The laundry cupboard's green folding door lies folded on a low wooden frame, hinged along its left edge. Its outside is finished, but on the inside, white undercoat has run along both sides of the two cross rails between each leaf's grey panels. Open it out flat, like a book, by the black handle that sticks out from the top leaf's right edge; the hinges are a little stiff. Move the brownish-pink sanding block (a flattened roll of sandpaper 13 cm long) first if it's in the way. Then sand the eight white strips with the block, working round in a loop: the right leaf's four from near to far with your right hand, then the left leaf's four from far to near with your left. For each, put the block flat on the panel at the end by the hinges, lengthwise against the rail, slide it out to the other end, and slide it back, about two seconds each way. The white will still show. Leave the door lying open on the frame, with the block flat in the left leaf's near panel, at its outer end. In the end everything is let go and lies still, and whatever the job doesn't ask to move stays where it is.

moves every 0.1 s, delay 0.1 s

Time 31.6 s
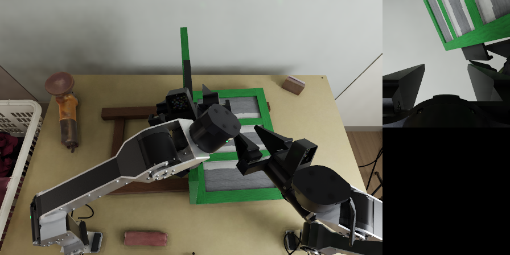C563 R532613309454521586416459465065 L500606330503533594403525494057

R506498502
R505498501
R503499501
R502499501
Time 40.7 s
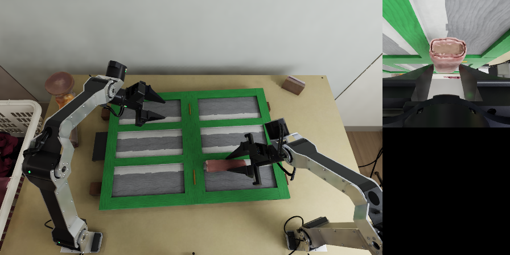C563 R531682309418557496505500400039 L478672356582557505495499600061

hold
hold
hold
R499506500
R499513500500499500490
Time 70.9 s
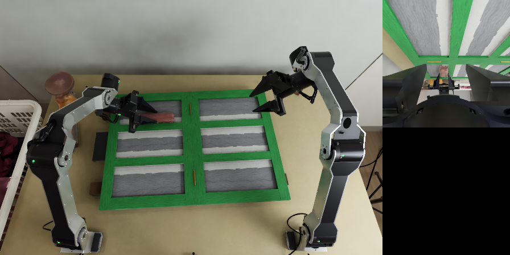C563 R554667360429570496506500400060 L468688358583556505495498600038

L483504499
L482504499
L482504499
L483504499
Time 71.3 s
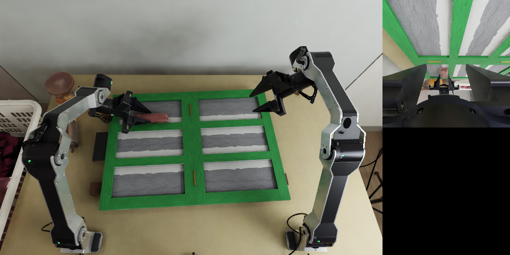C563 R554667360429570496506500400060 L463688358582556505495498600038

L483504499
L484504499
L483504499
L484504499
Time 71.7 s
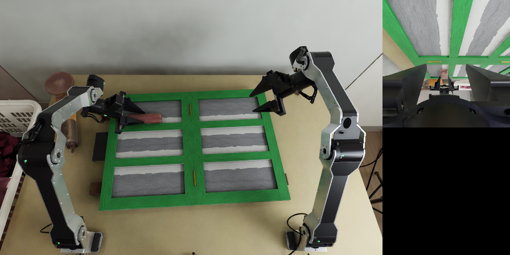C563 R554667360429570496506500400060 L456688357582557505495498600038

L484504500
L488504500
L491504500
L497503500
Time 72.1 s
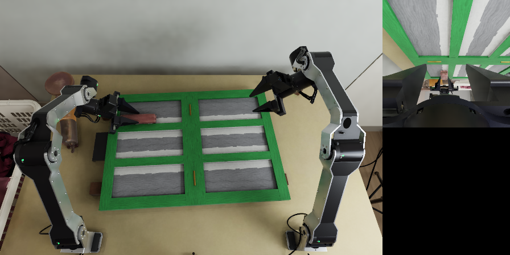C563 R554667360429570496506500400060 L451688357582556505495499600038

L501502500
L507503501
L512503501
L516503500
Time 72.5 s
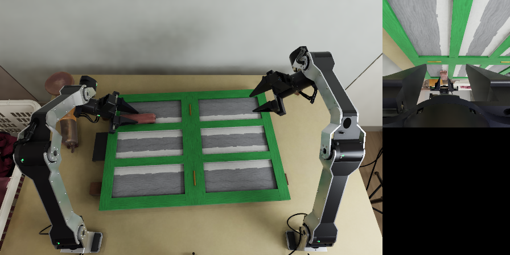C563 R554667360429570496506500400060 L451688358582557506493499600038

L519503499
L520503498
L520503498
L519503499
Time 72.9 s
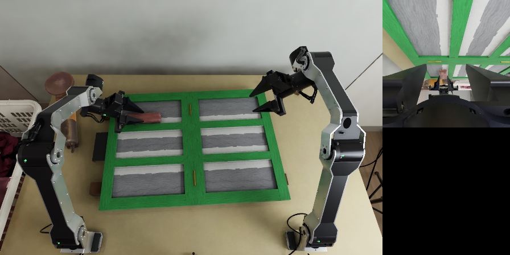C563 R554667360429570496506500400060 L456688358582557506493499600038

L519503499
L519503499
L519503498
L519503498
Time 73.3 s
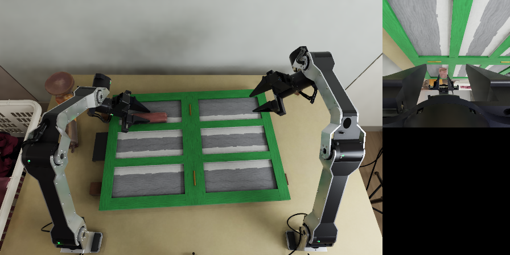C563 R554667360429570496506500400060 L463688359582557506493499600038

L519503499
L519503499
L519503499
L518503499
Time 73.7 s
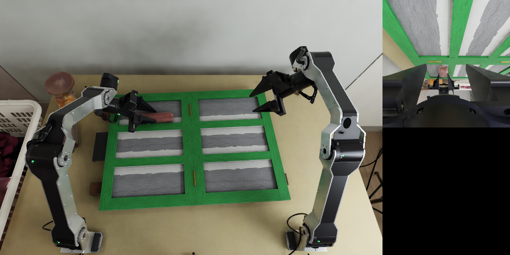C563 R554667360429570496506500400060 L468688359582557506494499600038

L517504499
L513504499
L510503499
L505498500
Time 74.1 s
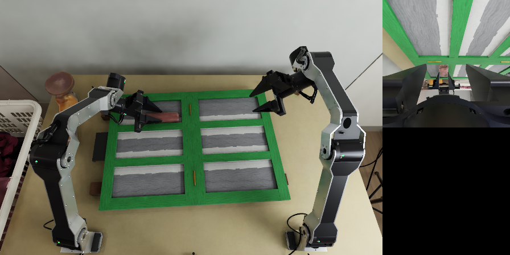C563 R554667360429570496506500400060 L474687359582557505494499600038

L503492501
L502489501
L502486502
L502490502
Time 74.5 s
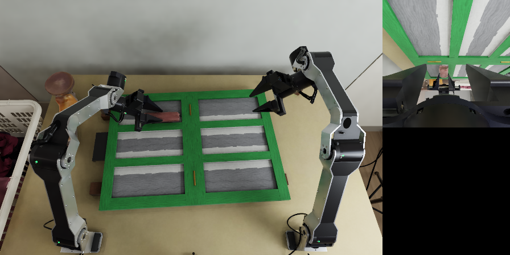C563 R554667360429570496506500400060 L474685358582557504494501600038

L502496501
hold
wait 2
L502501491
L502501482
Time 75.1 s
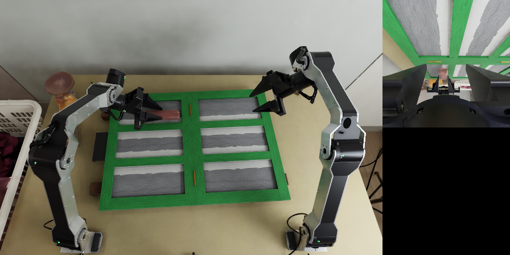C563 R554667360429570496506500400060 L474683359582557505494500600038

L503499466
L503498455
L504503457
L503507465
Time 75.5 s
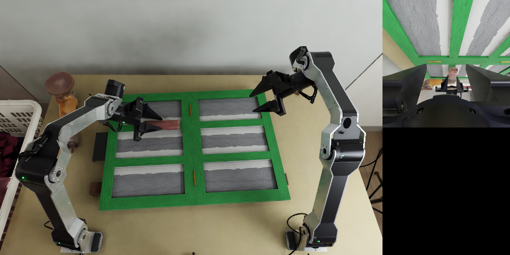C563 R554667360429570496506500400060 L475684346582557505494500600038

L502512481
L502513493
L502510501
L502506503
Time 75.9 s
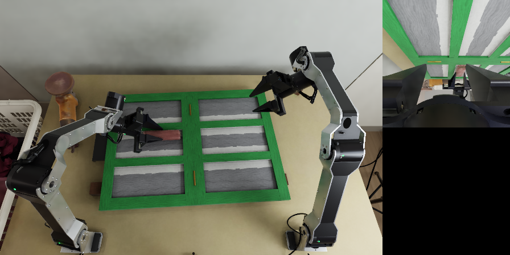C563 R554667360429570496506500400060 L475687340582557505494499600038

L500504502
L498504501
L493503500
L488503499
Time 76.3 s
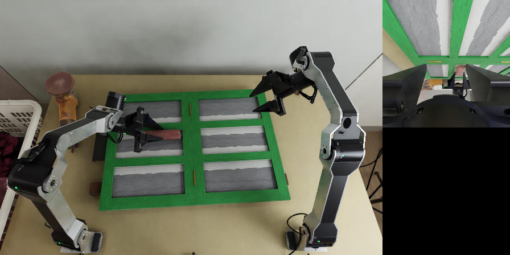C563 R554667360429570496506500400060 L475688340582557505495498600038

L484503499
L482503500
L482503500
L481503500
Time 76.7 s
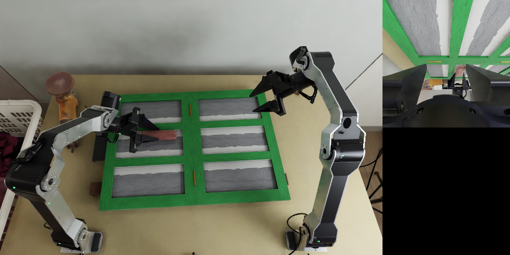C563 R554667360429570496506500400060 L471688340582556504496498600038

L481504500
L481504500
L481503500
L481503500
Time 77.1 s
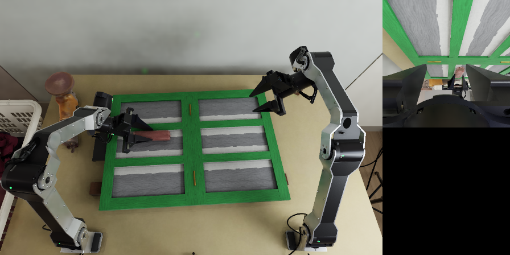C563 R554667360429570496506500400060 L465688339583556504496498600038

L481503501
L481503501
L481503501
L482503501
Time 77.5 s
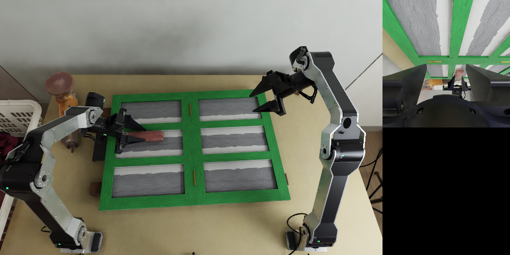C563 R554667360429570496506500400060 L459688339582557504496498600038

L483503500
L483504500
L487503501
L490503501
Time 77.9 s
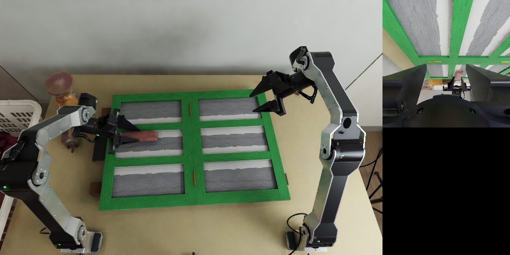C563 R554667360429570496506500400060 L454688339582557505495498600038

L496503501
L500502501
L506502501
L511503501
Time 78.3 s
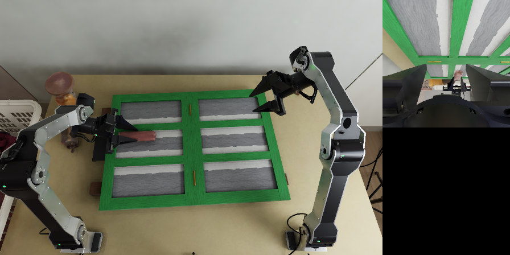C563 R554667360429570496506500400060 L452688339582557505494499600038

L515503501
L517502500
L518502500
L517503499
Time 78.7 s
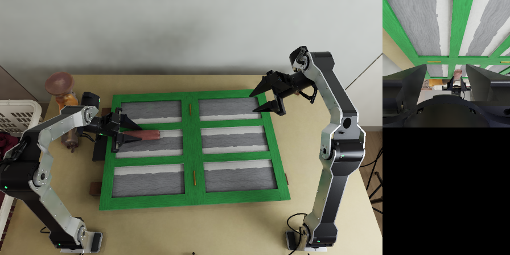C563 R554667360429570496506500400060 L456688340582557506493499600038

L518503499
L518502499
L518502499
L517503499
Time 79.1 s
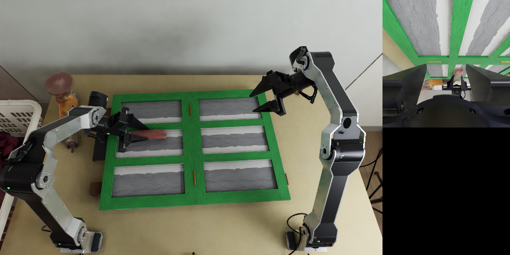C563 R554667360429570496506500400060 L462688340582557506493499600038

L517503499
L517503499
L517503499
L517503499
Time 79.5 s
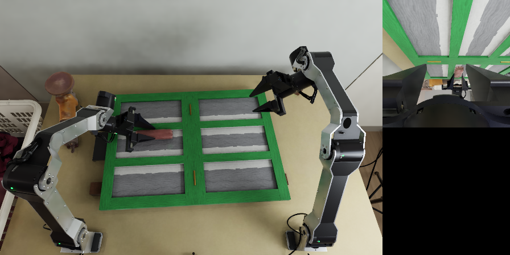C563 R554667360429570496506500400060 L469688341582557506494499600038

L516502499
L516502499
L512502499
L508502500
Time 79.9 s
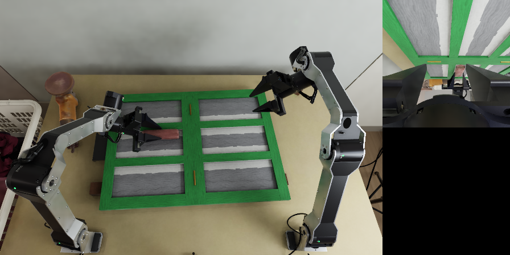C563 R554667360429570496506500400060 L475687341582557506494499600038

L503497500
L501492500
L501489500
L501485501
